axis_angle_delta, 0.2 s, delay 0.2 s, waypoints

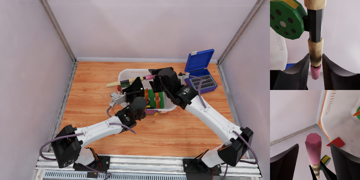R 385 -15 310, 84 22 -50, -49 -10 -86, 64. L 353 58 312, 97 26 -3, 2 2 100, 24. Camera -89 48 970, 51 3 -86, 3 -100 -1

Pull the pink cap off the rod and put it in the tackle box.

right position: 0.0 0.0 -0.1; rotation: -0.77 -0.24 0.59 1.1; gripper: 1.0
left position: 0.0 0.0 0.0; rotation: 0.88 0.37 -0.28 0.9; gripper: 0.0
